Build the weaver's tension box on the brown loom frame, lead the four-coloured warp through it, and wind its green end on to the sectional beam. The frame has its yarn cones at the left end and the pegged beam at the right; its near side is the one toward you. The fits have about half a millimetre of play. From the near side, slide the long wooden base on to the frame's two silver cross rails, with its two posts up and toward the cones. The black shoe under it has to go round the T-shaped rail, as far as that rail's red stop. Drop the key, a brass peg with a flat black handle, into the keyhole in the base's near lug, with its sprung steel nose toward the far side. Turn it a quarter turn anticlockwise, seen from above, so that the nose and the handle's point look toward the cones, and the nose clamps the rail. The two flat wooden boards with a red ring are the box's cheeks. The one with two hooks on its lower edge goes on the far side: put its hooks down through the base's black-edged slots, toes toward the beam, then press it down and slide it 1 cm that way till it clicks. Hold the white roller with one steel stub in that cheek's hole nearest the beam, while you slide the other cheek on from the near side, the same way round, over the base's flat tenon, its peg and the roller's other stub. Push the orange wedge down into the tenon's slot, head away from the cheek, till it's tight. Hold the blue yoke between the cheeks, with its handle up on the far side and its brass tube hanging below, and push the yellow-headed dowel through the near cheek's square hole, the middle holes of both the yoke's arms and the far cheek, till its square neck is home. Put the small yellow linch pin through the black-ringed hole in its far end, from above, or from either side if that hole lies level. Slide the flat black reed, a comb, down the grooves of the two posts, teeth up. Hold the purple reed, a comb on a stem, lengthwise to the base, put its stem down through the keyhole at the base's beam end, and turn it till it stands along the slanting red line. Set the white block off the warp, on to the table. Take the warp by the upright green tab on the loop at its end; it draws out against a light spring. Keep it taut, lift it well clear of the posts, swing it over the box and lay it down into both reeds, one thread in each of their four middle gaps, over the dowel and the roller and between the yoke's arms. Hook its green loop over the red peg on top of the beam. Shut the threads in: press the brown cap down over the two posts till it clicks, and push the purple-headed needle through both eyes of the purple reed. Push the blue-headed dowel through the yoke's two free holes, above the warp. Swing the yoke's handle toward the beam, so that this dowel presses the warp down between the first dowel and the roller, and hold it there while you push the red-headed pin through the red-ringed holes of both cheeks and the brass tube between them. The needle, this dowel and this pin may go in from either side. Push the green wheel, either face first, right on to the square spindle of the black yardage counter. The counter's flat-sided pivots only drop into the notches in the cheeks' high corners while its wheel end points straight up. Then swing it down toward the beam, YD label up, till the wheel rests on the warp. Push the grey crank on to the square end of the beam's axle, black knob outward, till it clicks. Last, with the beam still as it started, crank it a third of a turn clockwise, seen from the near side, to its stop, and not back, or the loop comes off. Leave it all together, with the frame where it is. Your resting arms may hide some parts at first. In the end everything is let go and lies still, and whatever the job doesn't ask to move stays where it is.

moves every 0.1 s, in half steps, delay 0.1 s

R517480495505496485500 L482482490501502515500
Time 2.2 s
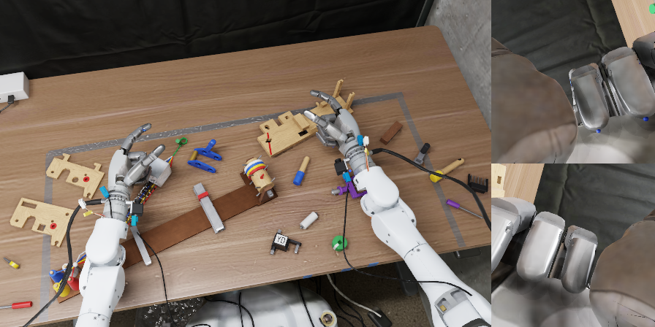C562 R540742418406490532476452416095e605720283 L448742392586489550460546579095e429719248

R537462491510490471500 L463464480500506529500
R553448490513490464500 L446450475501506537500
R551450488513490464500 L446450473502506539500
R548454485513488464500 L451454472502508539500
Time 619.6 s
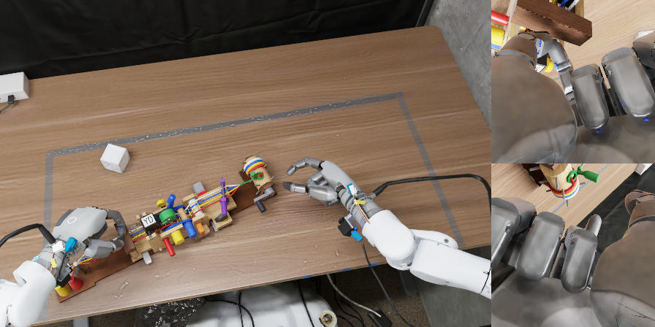C562 R526737365411546508474465410032e640689272 L432752337537593507481500598000e406689210

R498488487532490492500 L502506500
R500494488532490492500
R500494488534490493500
R500496488534490495500e496520481
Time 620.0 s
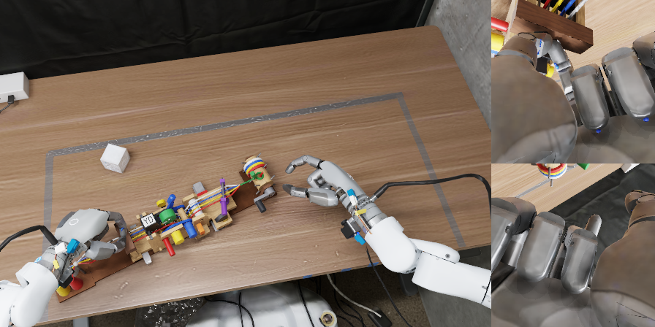C562 R525732363413548513481492402032e640691269 L432753337537593507481500598000e406690211

R500496490534488495500e493524482
R502496492532488494500
R503494495532488494500
R501494494529482496500
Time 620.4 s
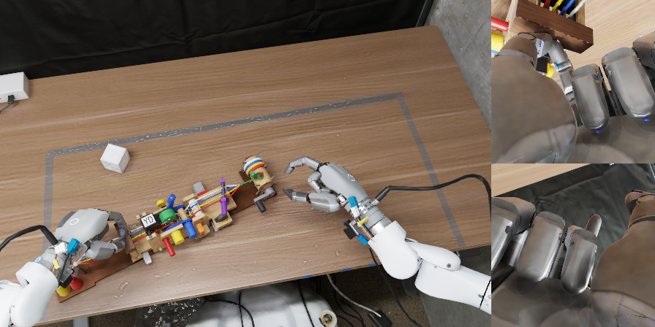C562 R524730361414549517491518402032e639694268 L432753337537593507481500598000e406690211

R499496496529476498500
R500498500529474496500
R502498502527476495500
R502492502529476498500
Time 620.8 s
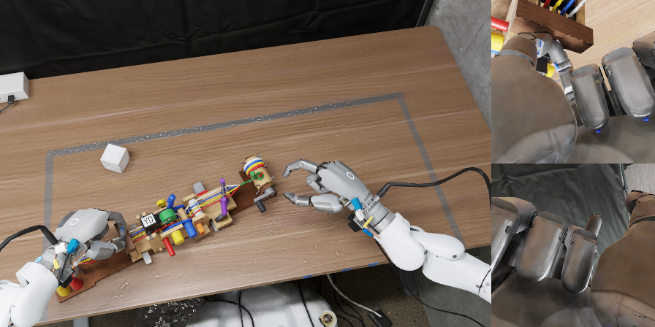C562 R524730358413548511509538408032e636697272 L432753337537593507481500598000e406690211

R500492502529476498500
R499492504529476498500
R499488506529474496500
R498490508526474493500
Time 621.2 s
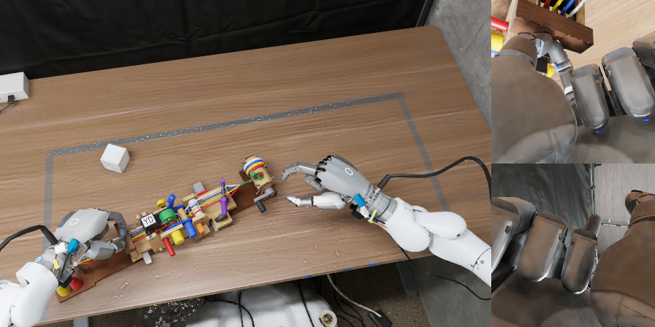C562 R523729356413550504528555421032e631700280 L432753337537593507481500598000e406690211

R498490508526476491500
R497490505527474489500
R495488505527474489500
R496486509527474489500
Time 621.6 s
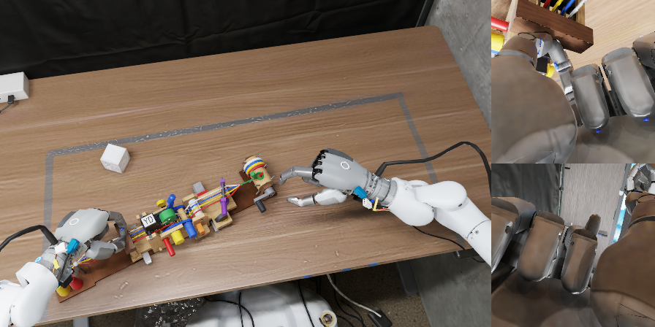C562 R523730356418557497547564440032e626700290 L432753337537593507481500598000e406690211

R494486507527474489500
R494486507527474489500
R493484505525474489500
R493482505515486495500
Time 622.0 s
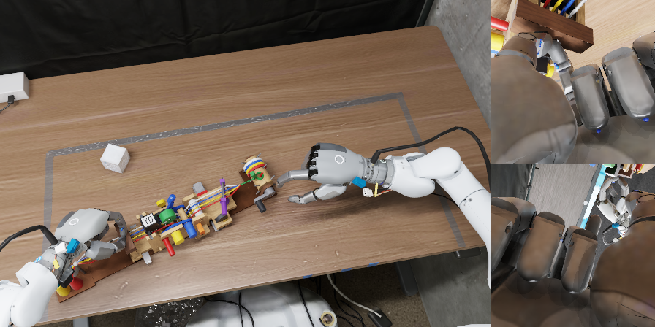C562 R523730355425566493563568463032e620698300 L432753337537593507481500598000e406690211

R495484505506496501500
hold
hold
hold
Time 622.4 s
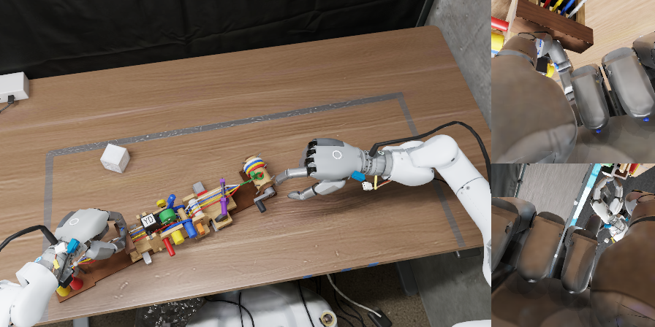C562 R523728356425566494564569465032e618696304 L432753337537593507481500598000e406690211

R496500497509488494500
R497500495521476488500
R492488500527476489500
R491486502529480488500
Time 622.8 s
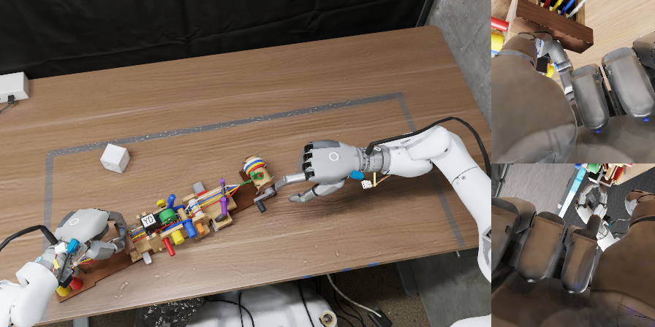C562 R523730355431572493572567482032e617693308 L432753337537593507481500598000e406690211

R492494498531480486500e507456524
R495496497533480486500e514450519
R497502495534480484500
R497502493532480484500
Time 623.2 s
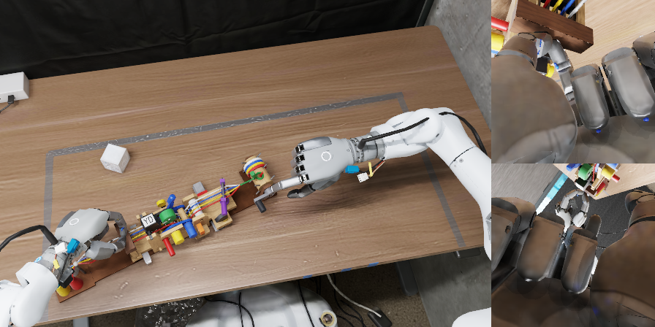C562 R521730355440580503580560506032e618685312 L432753337537593507481500598000e406690211

R497500495531480486500
R497498495533480486500e509448516
R497500495534478484500e507452516
R497504493532480482500
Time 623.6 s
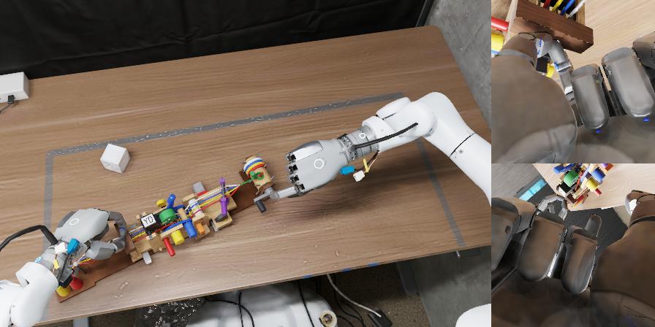C562 R521731354448584514583547529032e619677314 L432753337537593507481500598000e406690211

R495500493532482484500
R495500495531480486500
R495502495530482482500
R493504493529484479500e497464514
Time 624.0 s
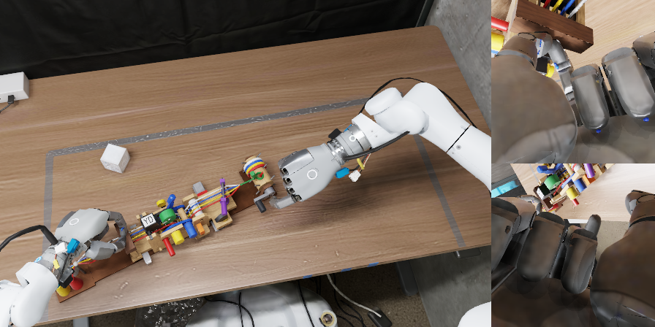C562 R521732353456586527583527548032e619672316 L432753337537593507481500598000e406690211

R491506492529484477500e495462515
R497510495529484475500
R495510495529482475500
R493508493529482477500
